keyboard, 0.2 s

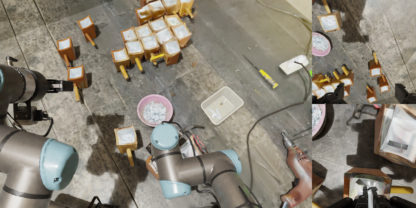R 37 909 207, 0 100 0, 76 0 -65, 9. L -286 581 345, -1 87 50, -100 0 -2, 88. Camera 1024, 2 89 45, 100 -2 0

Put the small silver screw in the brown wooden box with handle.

R> d1 z13
